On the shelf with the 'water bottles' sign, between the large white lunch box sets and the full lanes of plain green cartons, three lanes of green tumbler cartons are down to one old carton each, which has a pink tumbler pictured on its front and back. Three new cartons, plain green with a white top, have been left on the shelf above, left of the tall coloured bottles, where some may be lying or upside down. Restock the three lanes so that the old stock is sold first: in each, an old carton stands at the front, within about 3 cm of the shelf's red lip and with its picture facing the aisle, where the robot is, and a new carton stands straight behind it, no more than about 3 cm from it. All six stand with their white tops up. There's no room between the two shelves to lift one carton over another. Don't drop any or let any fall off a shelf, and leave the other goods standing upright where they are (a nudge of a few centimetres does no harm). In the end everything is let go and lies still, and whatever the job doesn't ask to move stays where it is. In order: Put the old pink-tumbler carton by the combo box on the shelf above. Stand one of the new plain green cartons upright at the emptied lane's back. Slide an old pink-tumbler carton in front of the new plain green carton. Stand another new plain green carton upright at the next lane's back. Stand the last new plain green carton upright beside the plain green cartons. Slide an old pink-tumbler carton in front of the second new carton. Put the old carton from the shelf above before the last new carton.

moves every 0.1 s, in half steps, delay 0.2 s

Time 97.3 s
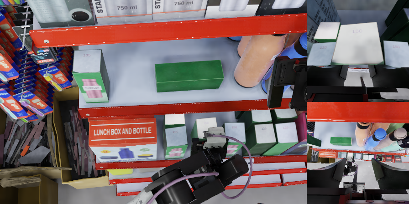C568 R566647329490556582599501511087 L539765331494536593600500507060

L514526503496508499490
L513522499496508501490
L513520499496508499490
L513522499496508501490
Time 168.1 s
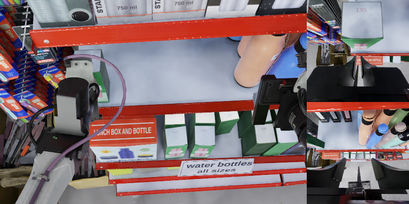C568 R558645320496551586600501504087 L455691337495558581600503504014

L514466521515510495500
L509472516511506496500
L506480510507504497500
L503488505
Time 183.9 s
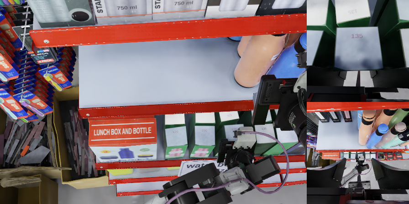C568 R558645320496551586600501504087 L563774328495550587600504503062

L502514509495500495490
L502514509495500495490
L502514509495500495490
L503514507495500495490
L502512502
L498512498
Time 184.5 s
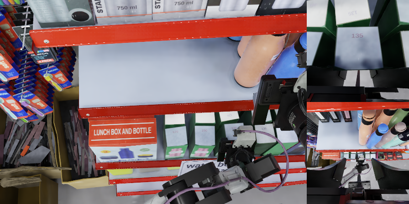C568 R558645320496551586600501504087 L563774330496550587600502504062

L497512493
L497512493
L497512493
L497512493
L497510493
L497510493
L497510495
L497510495
L497508495
L497508495498500502525
L497508495497500503525
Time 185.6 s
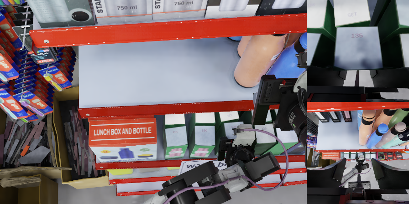C568 R558645320496551586600501504087 L564774330496550587600501504062

L497508495497500503522
L498490502
L503472507506498501500
L504470509508498502500
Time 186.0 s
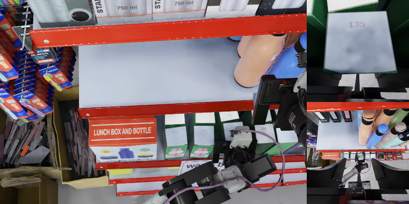C568 R558645320496551586600501504087 L563780329497554584600501502086

L504472509508498502500
L506472501508498502500
L508472492506498501500
L512474482
L511474478
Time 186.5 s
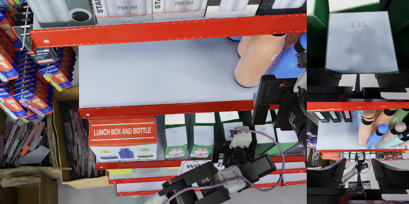C568 R558645320496551586600501504087 L562779329496553585600502503086

L517470471
L518468465505500497500
L516464463
L512462464
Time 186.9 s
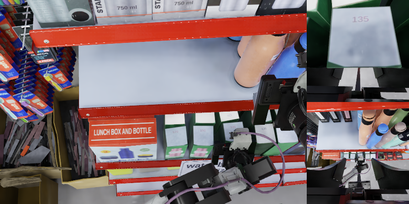C568 R558645320496551586600501504087 L562779326495553585600503504086

L508456465494500499500
L506450464486500497500
L509442467482500496500
L516440467480502496500
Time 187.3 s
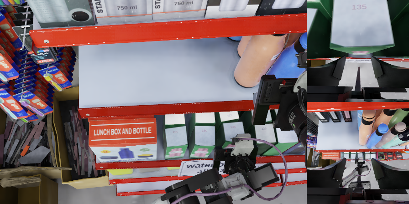C568 R558645320496551586600501504087 L561777322494554584600504505086

L515436469482502496500
L509434467484504497500
L503432468488504497500
L501430469490504498500
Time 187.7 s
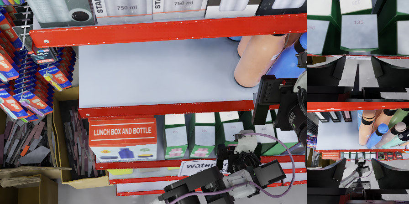C568 R558645320496551586600501504087 L563769320494560580600503506086

L495428474493504496500
L487426477495504497500
L473428482499504496500
L468428489503504497500
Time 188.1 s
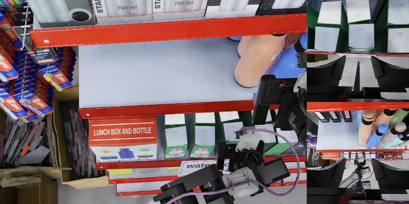C568 R558645320496551586600501504087 L560760318494561579600503506086

L464430498505504495500
L466430507508504492500
L469434512510504492500
L472440516510504492500
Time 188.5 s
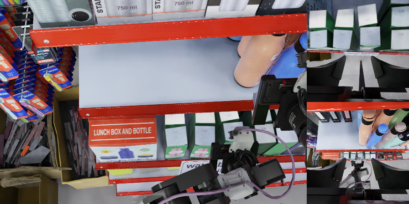C568 R558645320496551586600501504087 L552752316493562578600505505086

L480448518510502492500
L480454514510502494500
L485460511510502494500
L487462512509502496500
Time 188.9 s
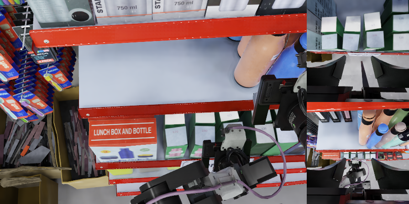C568 R558645320496551586600501504087 L547747317494560579600504504086

L495466511507502495500
L502468511507502495500
L502470509507502495500
L502472509507502495500
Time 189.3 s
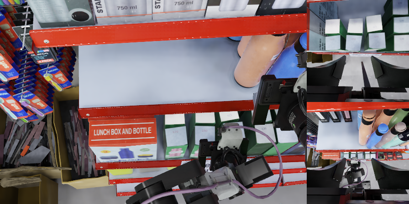C568 R558645320496551586600501504087 L545745317494560580600504504086

L500474508507500495500
L502472509505500495500
L503476507505500495500
L503484505
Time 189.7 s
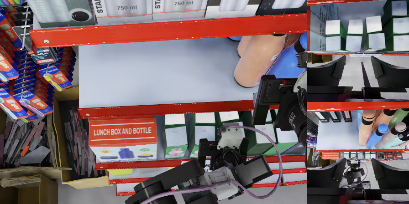C568 R558645320496551586600501504087 L545744317495559581600503504086

L500496502
L498504500
L496506499
L498506500
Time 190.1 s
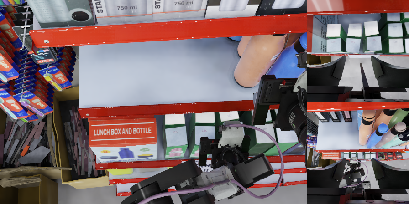C568 R558645320496551586600501504087 L546741318496557582600501504086

L498504500
L498504500
L498504498
L498504498
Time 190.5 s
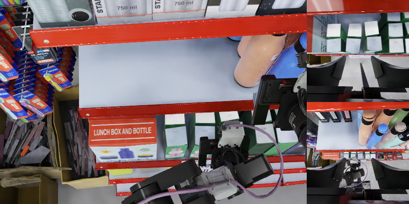C568 R558645320496551586600501504087 L546741318496557582600501504086

L498504498
L498504498
L498504498
L498504498
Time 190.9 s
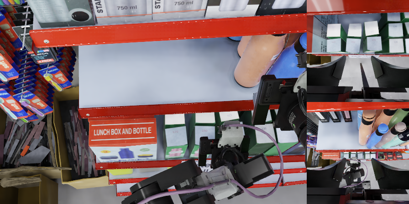C568 R558645320496551586600501504087 L546741318496557582600501504086

L498504498
L498504498
L498504498
hold
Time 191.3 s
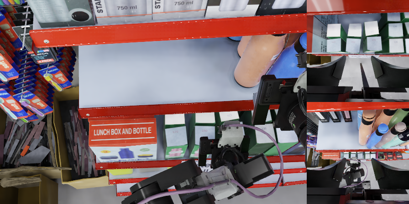C568 R558645320496551586600501504087 L546741318496557582600501504086

done
